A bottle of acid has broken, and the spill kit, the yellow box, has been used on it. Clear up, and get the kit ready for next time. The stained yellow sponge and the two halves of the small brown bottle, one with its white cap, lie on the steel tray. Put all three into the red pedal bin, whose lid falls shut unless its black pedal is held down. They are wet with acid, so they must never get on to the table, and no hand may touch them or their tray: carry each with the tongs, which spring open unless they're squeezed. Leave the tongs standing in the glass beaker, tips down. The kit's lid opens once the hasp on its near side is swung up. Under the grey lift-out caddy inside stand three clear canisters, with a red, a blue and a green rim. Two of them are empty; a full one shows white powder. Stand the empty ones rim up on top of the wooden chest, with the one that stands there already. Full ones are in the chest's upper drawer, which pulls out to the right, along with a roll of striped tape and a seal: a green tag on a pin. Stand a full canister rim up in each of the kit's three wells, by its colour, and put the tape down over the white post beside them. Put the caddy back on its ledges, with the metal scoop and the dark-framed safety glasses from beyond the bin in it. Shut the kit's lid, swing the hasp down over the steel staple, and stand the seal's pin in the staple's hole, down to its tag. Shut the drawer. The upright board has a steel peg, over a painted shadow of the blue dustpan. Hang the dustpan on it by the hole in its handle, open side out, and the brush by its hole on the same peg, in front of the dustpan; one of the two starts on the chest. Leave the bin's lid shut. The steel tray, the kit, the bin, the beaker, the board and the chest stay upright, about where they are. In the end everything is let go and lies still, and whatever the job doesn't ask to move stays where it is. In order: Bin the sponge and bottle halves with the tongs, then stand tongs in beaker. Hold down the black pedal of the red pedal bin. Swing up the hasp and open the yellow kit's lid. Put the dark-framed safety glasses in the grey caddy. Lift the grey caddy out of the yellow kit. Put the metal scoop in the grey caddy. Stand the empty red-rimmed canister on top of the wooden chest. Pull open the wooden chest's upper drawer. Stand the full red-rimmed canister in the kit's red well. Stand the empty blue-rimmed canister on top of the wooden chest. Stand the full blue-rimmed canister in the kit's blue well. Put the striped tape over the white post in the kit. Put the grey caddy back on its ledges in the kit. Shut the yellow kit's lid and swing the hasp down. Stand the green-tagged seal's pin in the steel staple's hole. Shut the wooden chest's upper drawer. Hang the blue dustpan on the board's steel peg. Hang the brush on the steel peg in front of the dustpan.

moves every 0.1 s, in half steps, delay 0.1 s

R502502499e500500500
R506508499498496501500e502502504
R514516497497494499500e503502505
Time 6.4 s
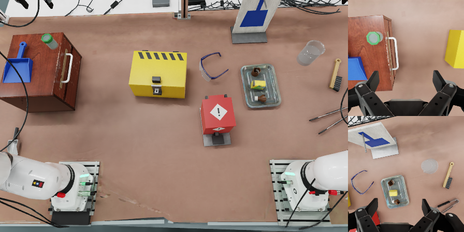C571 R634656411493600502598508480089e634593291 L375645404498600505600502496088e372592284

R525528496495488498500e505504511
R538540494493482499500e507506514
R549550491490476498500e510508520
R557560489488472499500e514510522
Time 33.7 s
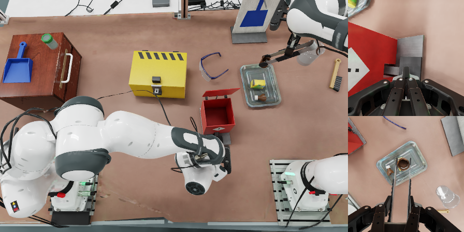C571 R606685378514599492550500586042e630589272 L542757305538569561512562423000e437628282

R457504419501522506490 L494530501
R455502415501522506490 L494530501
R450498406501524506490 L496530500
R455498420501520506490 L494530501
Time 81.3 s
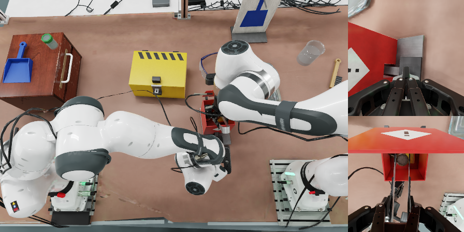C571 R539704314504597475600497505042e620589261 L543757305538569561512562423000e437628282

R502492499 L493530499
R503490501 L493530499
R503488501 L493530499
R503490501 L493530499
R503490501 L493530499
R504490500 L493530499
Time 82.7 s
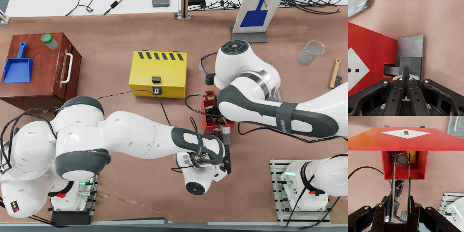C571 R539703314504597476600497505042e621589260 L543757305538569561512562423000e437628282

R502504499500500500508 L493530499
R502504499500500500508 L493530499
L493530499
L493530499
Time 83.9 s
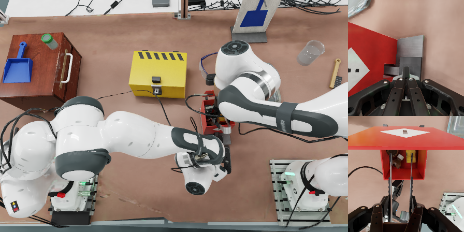C571 R539703314505597476600496505050e621589260 L543757305538569561512562423000e437628282

R502418490 L493530499
R504396487498496501500 L493530499
R504396485 L493530499
R524410486496488504460 L493530499
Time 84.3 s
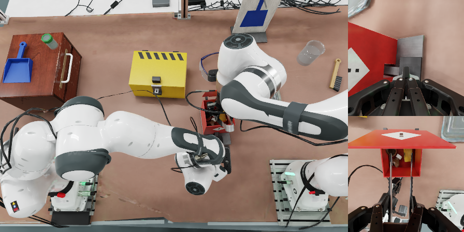C571 R541694314506597477600495504050e622589255 L543757305538569561512562423000e437628282

R546426488496480504460 L493530499
R546448490493480504460 L494530501
R559466493496478504467 L493530499
R570480496496474504472 L493530499
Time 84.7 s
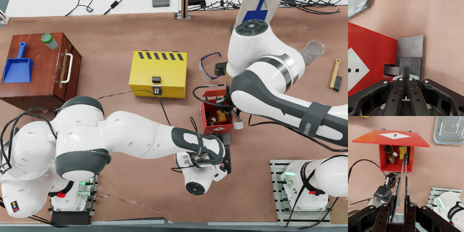C571 R547684314507597477599495511028e626590248 L543757305538569561512562423000e437628282

R586490497497470504472 L493530499
R572496495498476501472 L493530499
R578496499500474500490 L493530499
R584496502502472499490 L493530499
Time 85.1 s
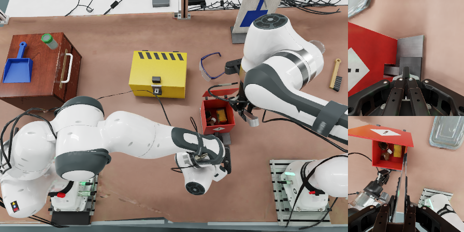C571 R559682315508597476597497523028e629591243 L543757305538569561512562423000e437628282

R596494508502468499490 L493530499
R577494506502474499490 L494530501
R576496513499472498490 L494530501
R576496522498468496490 L493530499
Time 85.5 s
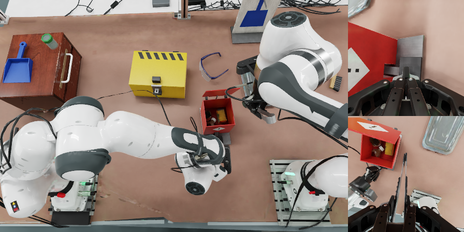C571 R571681317511597479594497535028e632592238 L543757305538569561512562423000e437628282

R583498532497464495490 L493530499
R565498526497472495490 L493530499
R562500534496472496490 L493524499
R562498543495470494490 L493520499
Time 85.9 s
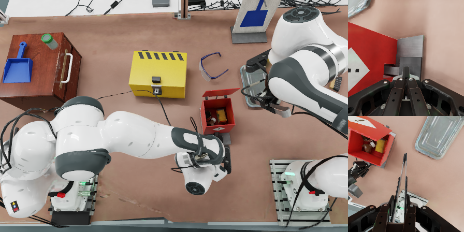C571 R581681322516597480588495547028e634592238 L543757305538569561512562423000e437628282

R568500555494466492490 L493514499
R552500545494472492490 L493514499
R551504553491472491490 L493510499
R552506563491470491490 L493504499
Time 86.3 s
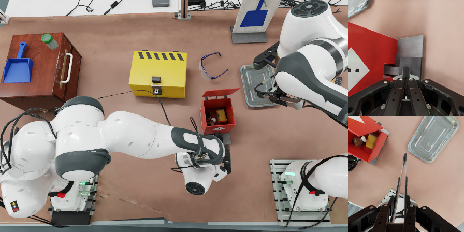C571 R591680329521596483581493559028e634592239 L543757305538569561512562423000e437628282

R558506576490468489490 L493500499
R541504569492474493490 L493498499
R541502573490474494490 L493494499
R544502579492470493490 L493488499
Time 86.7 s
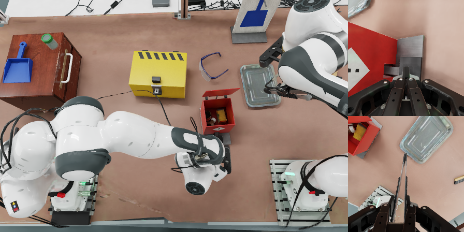C571 R599681335527595484573491568028e633591242 L543757305538569561512562423000e437628282

R553500587491466491490 L493484499
R540502574492474493490 L493484499
R541502576492474493490 L493478499
R545504580491470491490 L493474499
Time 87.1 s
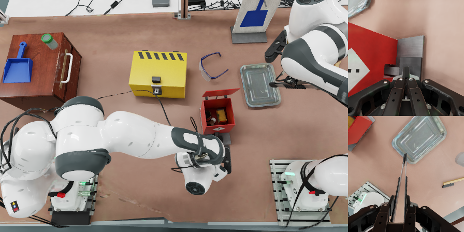C571 R608681345532594486562490577028e632590248 L543757305538569562512562423000e437628282

R553502587491466491490 L491470500
R541504573492474493490 L490472498
R542504575492474493490 L486468498
R548504581491470491490 L483466497
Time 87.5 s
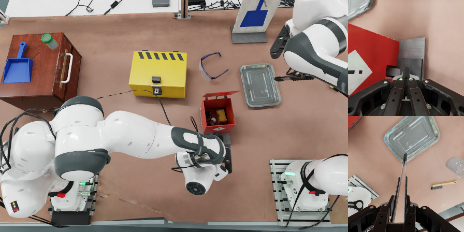C571 R615681353537592489551489585028e632589253 L543756305538569562513562423000e437627282

R556504588491466491490 L479464495
R542506575492474493490 L478466496496500504500
R545506576492474493490 L461460493496498504500
R550506580491472491490 L444456488495496503500
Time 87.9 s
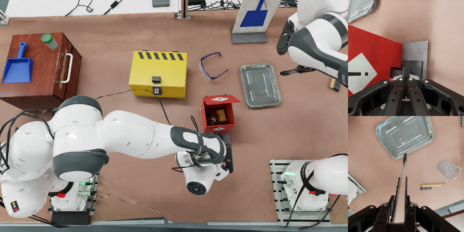C571 R623681362542591493539489591028e631588257 L544753306539568562514562423000e436625281

R557504590490468489490 L427450485492494502500
R545506576491474491490 L429458484492494502500
R546508578491474491490 L411452484490490498500
R550508582491470491490 L403438486491488496500
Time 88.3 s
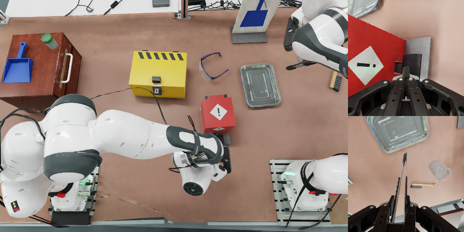C571 R631681370546589496528489595028e631588261 L540750304538569562515561422000e433622281

R557508590491466491490 L394422486491486491500
R547508575492474493490 L407424489493488495500
R549508579491474491490 L402424496494484492500
R552508581491472491490 L398426502493480490500
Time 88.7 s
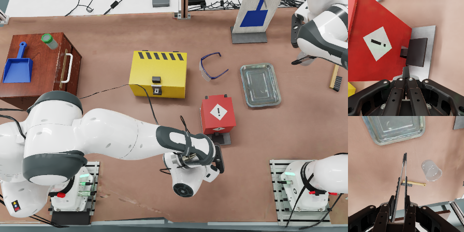C571 R638681379549587501515490598028e631588266 L531745303538570561522557421000e427614279

R559508591490468489490 L389428507493476486500
R548510577491474491490 L404438506493480490500
R551512579491476491490 L411444514495478489540
R551514584493476490490 L414450521494476488540
